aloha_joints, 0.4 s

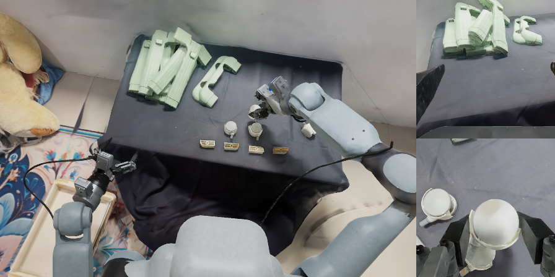R joints -128 -53 83 82 96 -38 -20, 631 -105 95, 32 40 -86, 78 -63 0, 48. L joints 97 -63 -73 -135 -39 36 27, 421 328 161, 94 -26 -24, -27 -96 -1, 101. Camera -5 26 1168, 42 3 -91, 10 -100 2
[1.695, -1.100, -1.280, -2.360, -0.672, 0.624, 0.468, 1.00, -2.238, -0.927, 1.440, 1.426, 1.672, -0.656, -0.355, 0.48]

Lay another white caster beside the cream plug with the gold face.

[1.695, -1.100, -1.280, -2.360, -0.672, 0.624, 0.468, 1.00, -2.202, -1.049, 1.425, 1.556, 2.078, -0.617, 0.067, 0.33]
